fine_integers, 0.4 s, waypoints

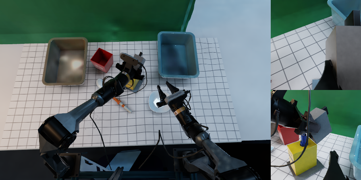R 328 -177 187, 90 42 -14, 42 -91 0, 39. L 451 -53 164, 73 -41 -55, -50 -87 0, 48. Camera 73 -32 878, 33 -2 -94, -3 -100 1
32800,-17746,18743,-21337,-4752,-18475,3926,45120,-5274,16408,24828,-6614,13409,4813

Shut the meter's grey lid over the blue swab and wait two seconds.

32721,-17826,18937,-21286,-4672,-18513,4050,44143,-4690,11788,25502,-6655,12560,4668
